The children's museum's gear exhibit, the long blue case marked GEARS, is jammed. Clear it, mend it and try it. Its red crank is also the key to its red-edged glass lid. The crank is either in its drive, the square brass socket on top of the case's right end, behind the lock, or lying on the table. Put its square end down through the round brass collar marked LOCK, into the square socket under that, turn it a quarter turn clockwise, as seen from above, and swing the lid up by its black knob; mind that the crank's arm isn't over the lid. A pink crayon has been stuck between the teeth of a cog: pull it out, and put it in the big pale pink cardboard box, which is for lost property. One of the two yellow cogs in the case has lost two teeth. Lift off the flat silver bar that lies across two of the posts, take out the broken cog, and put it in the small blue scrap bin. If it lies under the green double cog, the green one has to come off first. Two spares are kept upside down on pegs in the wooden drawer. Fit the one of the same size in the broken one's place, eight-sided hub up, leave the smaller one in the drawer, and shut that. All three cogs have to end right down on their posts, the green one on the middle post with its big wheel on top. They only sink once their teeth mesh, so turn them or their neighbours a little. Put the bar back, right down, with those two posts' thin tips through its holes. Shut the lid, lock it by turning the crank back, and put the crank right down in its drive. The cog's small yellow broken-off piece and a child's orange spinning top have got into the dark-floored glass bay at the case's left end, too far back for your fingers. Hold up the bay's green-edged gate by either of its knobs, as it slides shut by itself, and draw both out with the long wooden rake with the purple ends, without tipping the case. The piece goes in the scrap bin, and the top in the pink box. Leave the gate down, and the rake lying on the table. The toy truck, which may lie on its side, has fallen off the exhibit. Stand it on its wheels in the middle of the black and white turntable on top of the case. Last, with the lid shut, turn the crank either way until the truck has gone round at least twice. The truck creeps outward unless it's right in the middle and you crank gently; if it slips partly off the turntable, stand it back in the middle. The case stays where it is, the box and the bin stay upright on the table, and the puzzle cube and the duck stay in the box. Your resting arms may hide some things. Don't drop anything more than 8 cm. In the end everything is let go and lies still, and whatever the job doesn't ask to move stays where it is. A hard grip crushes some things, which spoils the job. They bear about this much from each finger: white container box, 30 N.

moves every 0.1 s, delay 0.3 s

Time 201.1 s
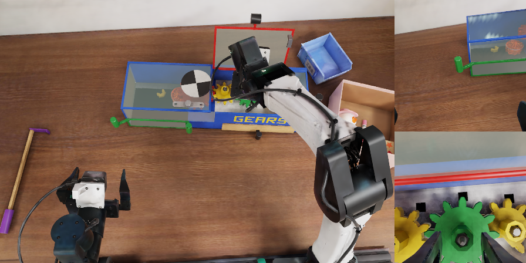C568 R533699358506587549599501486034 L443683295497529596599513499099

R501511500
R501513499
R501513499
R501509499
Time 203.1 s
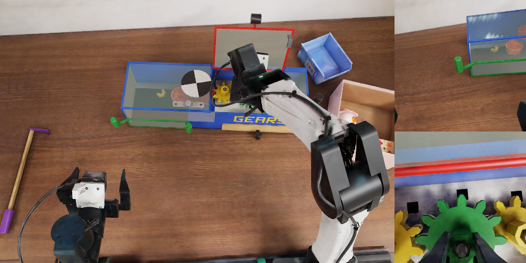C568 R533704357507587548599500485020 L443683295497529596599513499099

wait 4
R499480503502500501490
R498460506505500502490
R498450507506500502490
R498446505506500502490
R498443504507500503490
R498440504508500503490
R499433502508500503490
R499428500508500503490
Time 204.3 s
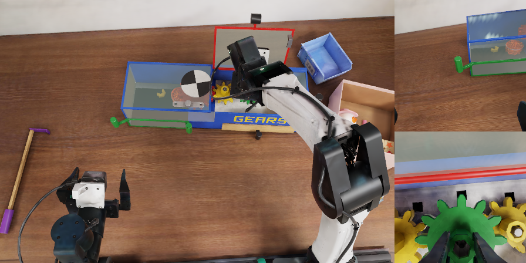C568 R533697358508588546599499485020 L443683295497529596599513499099

R485432502506500502490
R470439505505500502490
R471455508507500503490
R468478508504501503490
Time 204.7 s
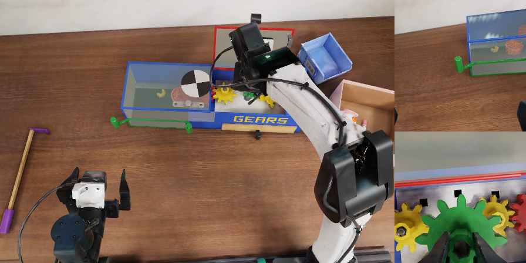C568 R534685356509589544599497485020 L443683295497529596599513499099

R468489505
R461485507503502502490
R456484506504501503490
R456486506505502503490
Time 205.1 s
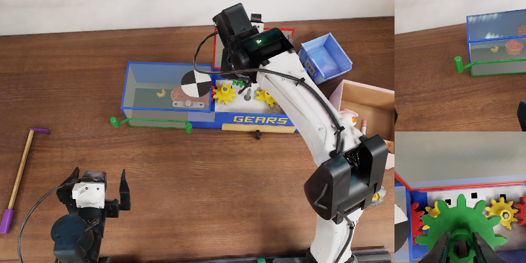C568 R525675357508588546599498487020 L443683295497529596599513499099

R457489506504503503490
R460499505504503502490
R464505506504503503490
R471507504503503502490
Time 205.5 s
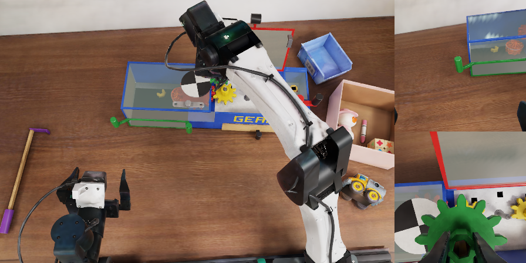C568 R509674358508588546599498488020 L443683295497529596599513499099

R481502503503503502490
R490502503503502502490
R496501503503502502490
R499504502503501501490
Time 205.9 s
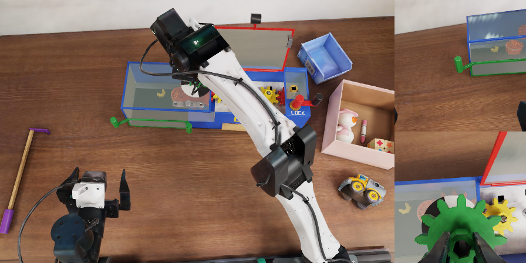C568 R499680359508588546599498487020 L443683295497529596599513499099

R501502499
R502495498
R501493496
R501496497
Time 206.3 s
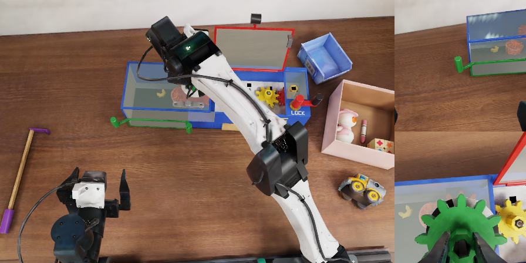C568 R497686360509588547599498486020 L443683295497529596599513499099

R501499497500500501490
R501501497
R501501497
R501501497
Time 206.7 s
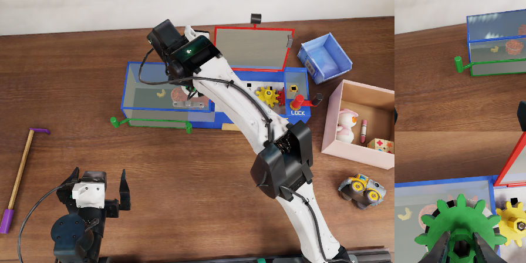C568 R497686360508587548599499485020 L443683295497529596599513499099

R501501497
R501501497
R501501497
R501501497
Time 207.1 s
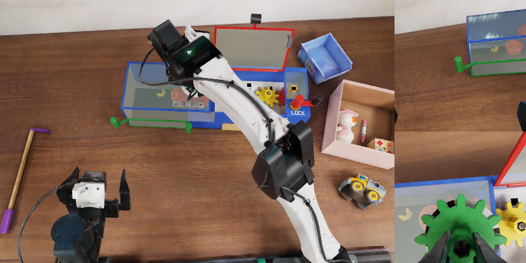C568 R497686360508587549599500485020 L443683295497529596599513499099

R501501497
R501501497
R501501497499500500521
R501501497499500500521
R500499498499500500514
R499499498
R499499498
R498499498
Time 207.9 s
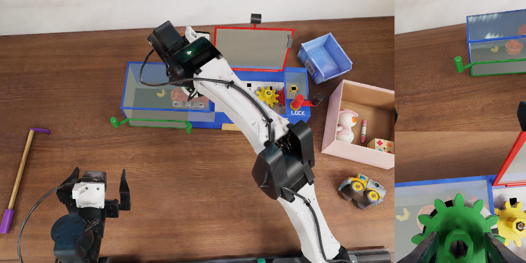C568 R497687360508587549599499485040 L443683295497529596599513499099

R498499499
R498499499
R498498499
R498498500
R498498501
R499499501
R499499502
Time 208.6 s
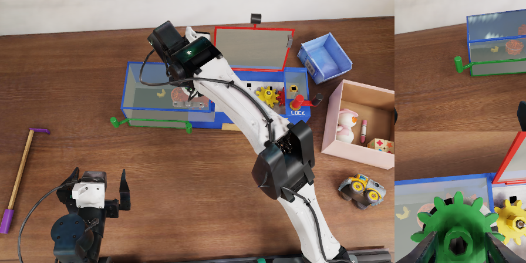C568 R497687360508588548599499485040 L443683295497529596599513499099

R499499502
R499499502
R500499502
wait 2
R500493501
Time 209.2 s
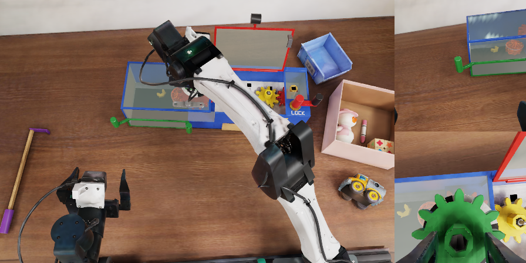C568 R497686359508588547599499486040 L443683295497529596599513499099

R500486501
R501477500
R500472501
R508474501502503500500
R515479501502506501500
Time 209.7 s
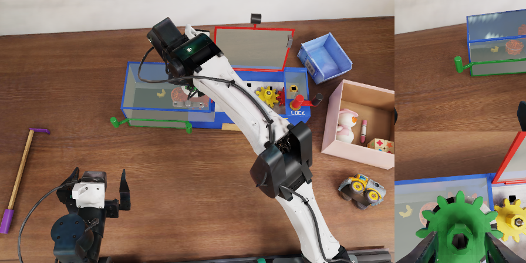C568 R497683359508588547599499486040 L443683295497529596599513499099

R530488498500511500494
R542490499501515500494
R551491497501517500500
R558482497504518501500
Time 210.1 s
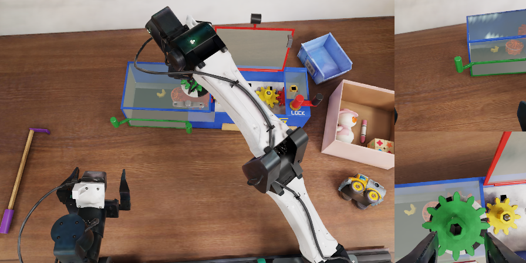C568 R498677359509588547599499483037 L443683295497529596599513499099

R557477496506519501500
R554479495505518501500
R551492495504518500500
R549503495503519500500
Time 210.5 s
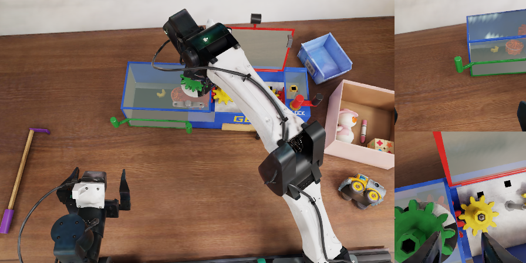C568 R512680358517589543595497468034 L443683295497529596599513499099

R547507493502518500500
R546509493503519500500
R546508493504519500500
R544506493504518500500
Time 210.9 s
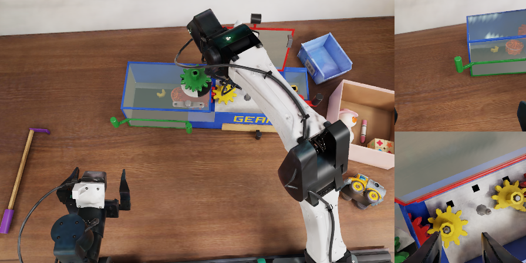C568 R525684357525589539588497453034 L443683295497529596599513499099

R534499494504514500500
R530497494504512500500
R526495495504510500500
R527495495504510500500
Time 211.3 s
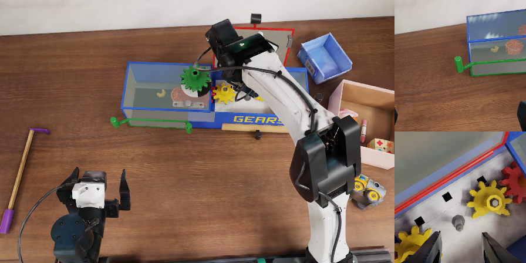C568 R536692356531588535579496439034 L443683295497529596599513499099

R526494495504509500500
R523493495504508500500
R520491495503507500500
R519490496503507500500
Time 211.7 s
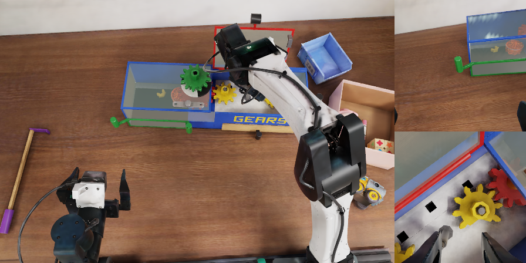C568 R540695356533588533575497434034 L443683295497529596599513499099

R519491496503507500500
R519493495503506499500
R519493495503506499500
R516490496503505499500
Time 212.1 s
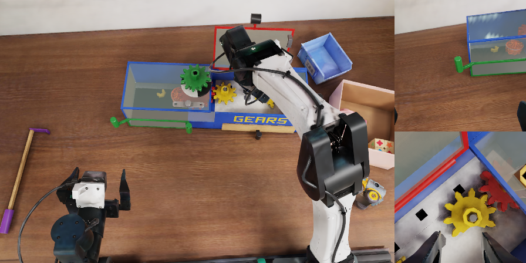C568 R543696356534588532572497430034 L443683295497529596599513499099

R514487497503504500500
R513487497503503500500
R512486497503503499500
R512486497503503499500
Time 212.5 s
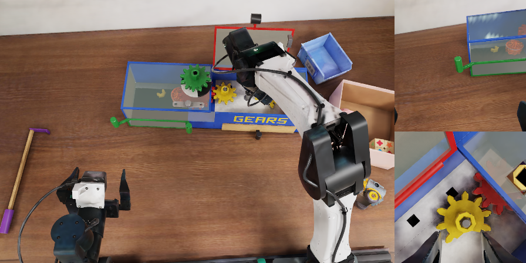C568 R545698355536588531569497428034 L443683295497529596599513499099

R511486497503503499500
R510488497503502500500
R507493497
R503498498
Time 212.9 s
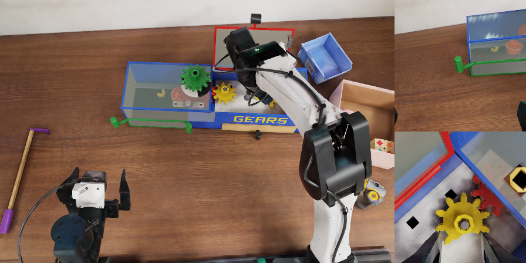C568 R546697355536588531569497427034 L443683295497529596599513499099

hold
R499502500
R499502500
R499502500
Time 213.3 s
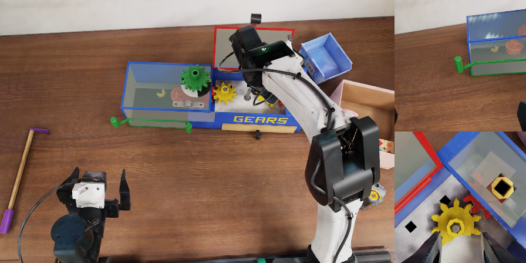C568 R548694354537587533567499426034 L443683295497529596599513499099

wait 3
R499506502498504499500
R499510504497507499500
R498511506497512500500
R498515506498514501500
R499515505499517502500
R500514505499518503500
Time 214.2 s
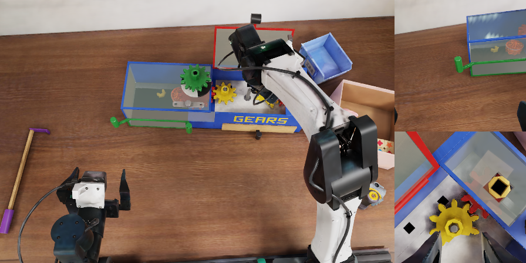C568 R548694354538587530565498424034 L443683295497529596599513499099

R501514506499520504500
R502516506499521504500
R501518505499520504500
R499518504499519504500
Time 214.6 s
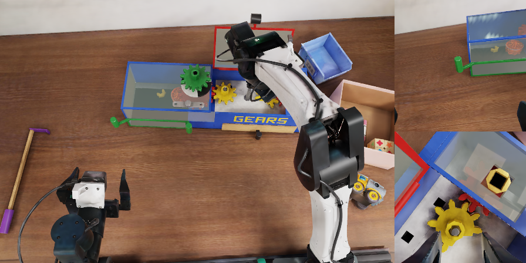C568 R548697355542588521550496414034 L443683295497529596599513499099

R497516503500517503500
R497514503501515503500
R497517502500510502500
R498520501499506502500
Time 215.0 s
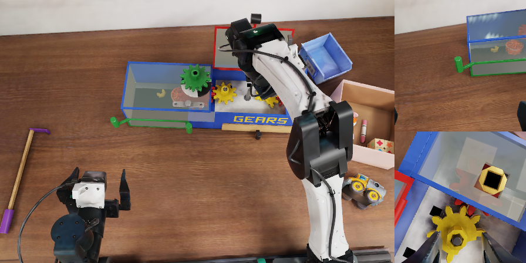C568 R549699356543589513536497407034 L443683295497529596599513499099

R499522500497504501500
R500524498496503501500
R500526496495502500500
R500526495495501500500
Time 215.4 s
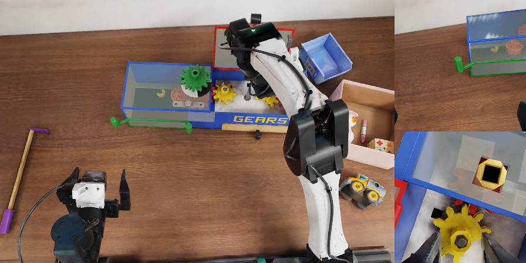C568 R549700356543590512527500404034 L443683295497529596599513499099

R498522496497500499500
R496518497499499499500
R496514498
R498508498
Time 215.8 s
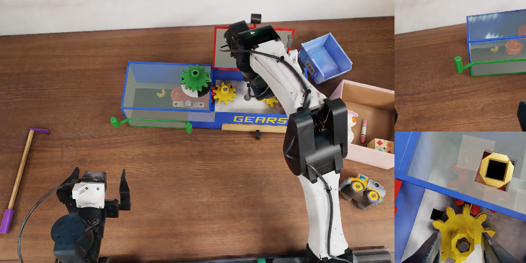C568 R549703356543590512526500403034 L443683295497529596599513499099

R498504499
R498504499
R498504499
R498504499
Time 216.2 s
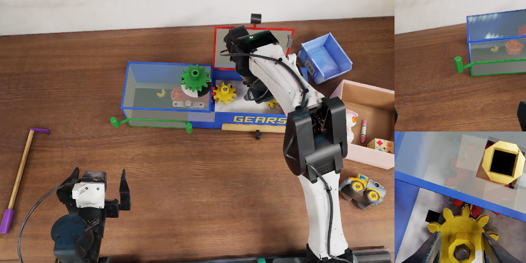C568 R549706356543589511526500403034 L443683295497529596599513499099

R498504499
R498504499
R498504499
R498504499
R499504499
R500504499
R500504499
R500504499
R500503499
hold
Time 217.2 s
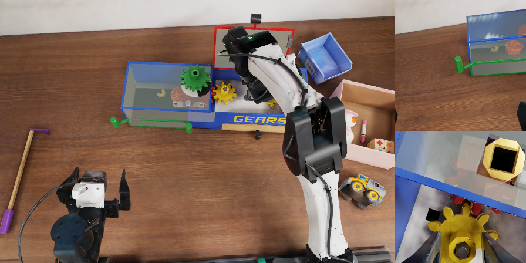C568 R549706356543589512526500403034 L443683295497529596599513499099

hold
hold
R500500500500500500474
R500500500500500500474
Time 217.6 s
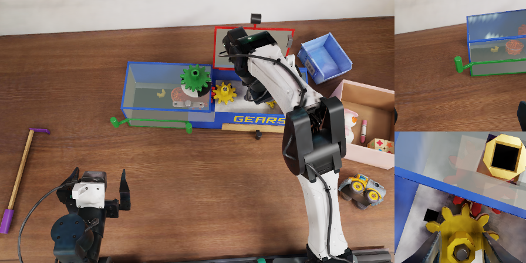C568 R549707356544589511526499403034 L443683295497529596599513499099

R500500500500500500489
R500500500500500500490
R500500500500500500490
hold
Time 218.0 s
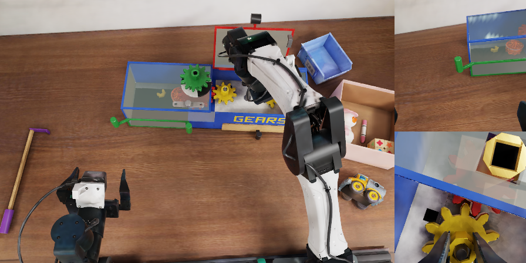C568 R549707356544589511526499403020 L443683295497529596599513499099

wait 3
R500484502501500501490
R499467504503500501490
R498456505504498501490
R497451504505495501490
R494457503505487499490
R491458502505480498490
R489454500504474499490
R490453498503472500490
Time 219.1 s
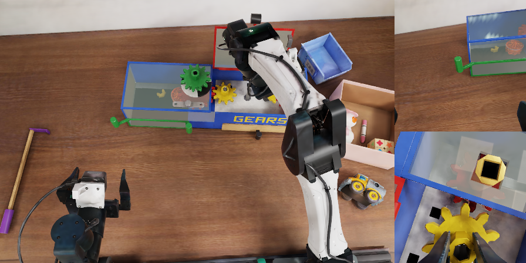C568 R548700356544589511528498404020 L443683295497529596599513499099

R495453499503471501490
R497456498502471501490
R509460500502471500490
R520464502502472499490
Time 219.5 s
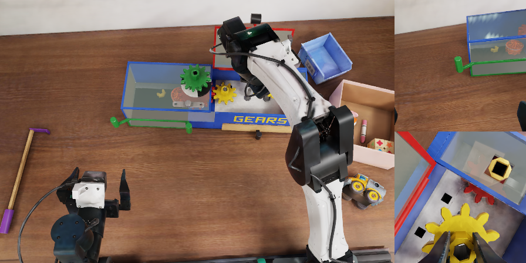C568 R545692356541588524551500414020 L443683295497529596599513499099

R529467502503471498490
R536469502503471497490
R536470501503470496490
R533472501503469496490
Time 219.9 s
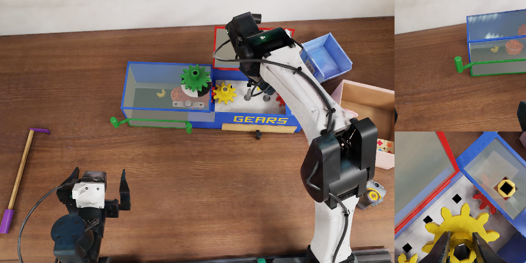C568 R547685357533587537572502431020 L443683295497529596599513499099

R535476504503470496490
R538480506503471496490
R534482506503475497490
R530490508502476498490
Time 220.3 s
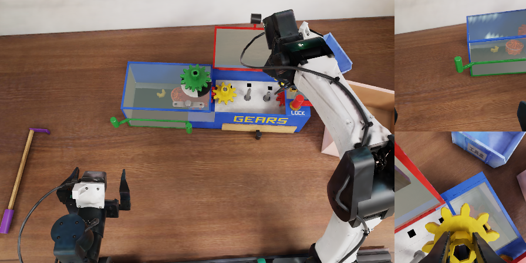C568 R558682359527585546586501448020 L443683295497529596599513499099

R527495512502477500490
R529500514501478500490
R522501512501481501490
R518502520502481501490
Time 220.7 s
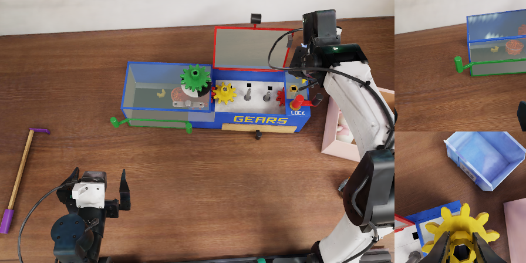C568 R571682363520584551594498466020 L443683295497529596599513499099

R516499530504480501490
R520493539506480501490
R516485534508483501490
R514490532506483501490
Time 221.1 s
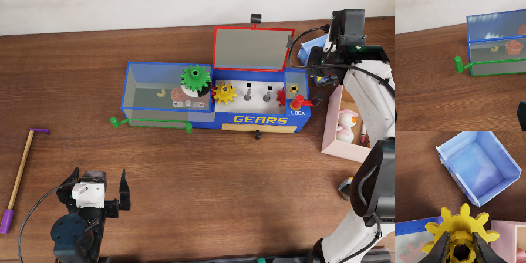C568 R580686367513584552598497481020 L443683295497529596599513499099

R513498532504482502490
R515506534502481502490
R512506523502485502490
R510501522503486502490
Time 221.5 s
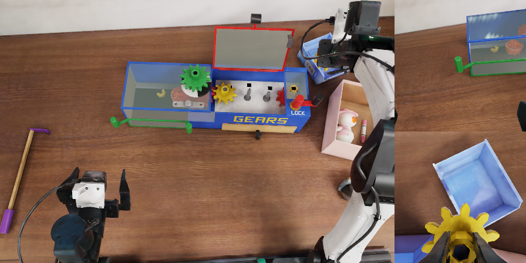C568 R586689378505583555600497496020 L443683295497529596599513499099

R508493522505487503490
R509491524506489503490
R509494518505490503490
R508494515504491502490
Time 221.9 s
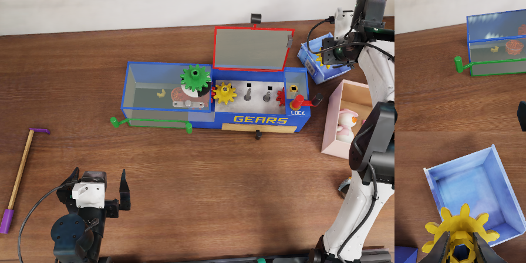C568 R590696385497585552600498507020 L443683295497529596599513499099

R507492513504492502490
R506490513505493502490
R507489512505494502490
R507490511505494503490
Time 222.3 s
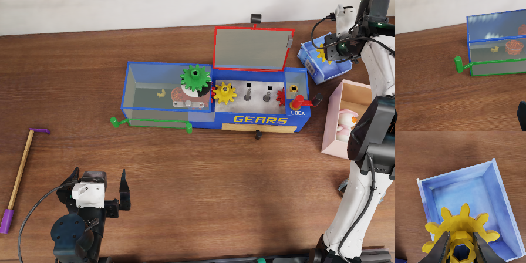C568 R592699389494585552599499514020 L443683295497529596599513499099

R507490511504495503490
R506490509504495503490
R505488507505496502490
R503486505505496502490
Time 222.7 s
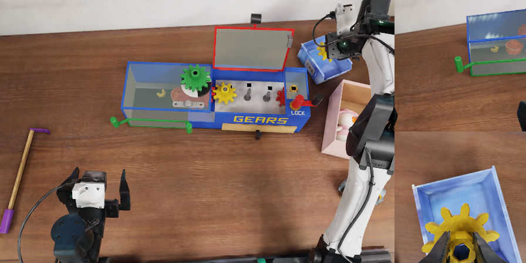C568 R593700391492585552599499517020 L443683295497529596599513499099

R503485505505497502490
R504485505505497502490
R504485505505498502490
R504487504504498502490
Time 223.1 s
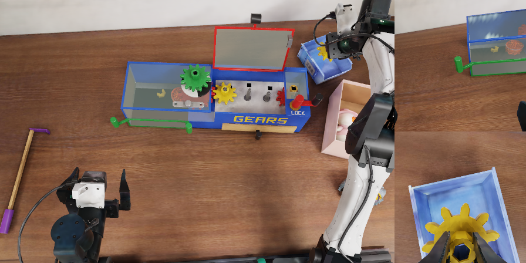C568 R593701392491585551598500518020 L443683295497529596599513499099

R502490503503499501490
R500493502
R498497500
R499497500
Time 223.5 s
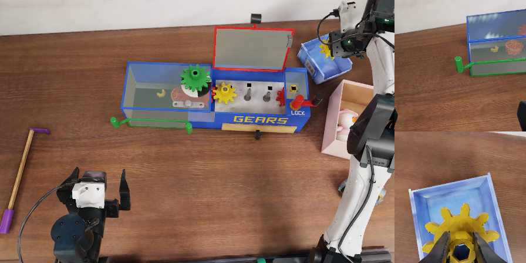C568 R595698393488583554598501520020 L443683295497529596599513499099

R499497500
R500498500
R500498500
R500498500
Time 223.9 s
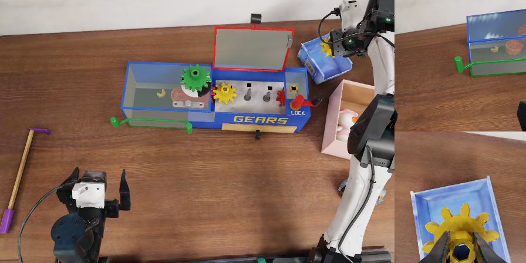C568 R594698393488583554598501520020 L443683295497529596599513499099

R500498500
R500498500
R500498500
R500498500
R500498500
R500498500
R500498500
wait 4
R499505502499494500490
R497512505499488500490
R494523508498485499490
R492543507495485500490
R491556503492489499490
R491554503492492498490
R491543503494494497490
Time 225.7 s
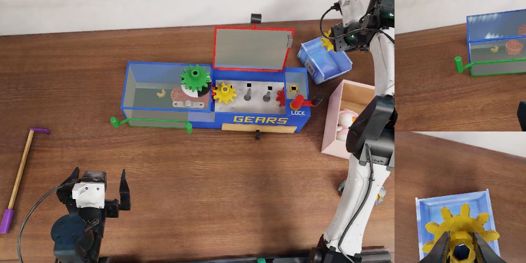C568 R593697395485582555595498530020 L443683295497529596599513499099

R493530503496496498490
R493527501496497499490
R496527500496498500490
R498530499495498501490
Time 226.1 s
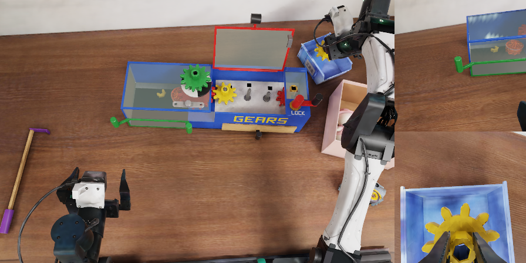C568 R593708395484585549594498535020 L443683295497529596599513499099

R498532498495498501490
R499532497494498501490
R499531495494499502490
R500531495494499502490
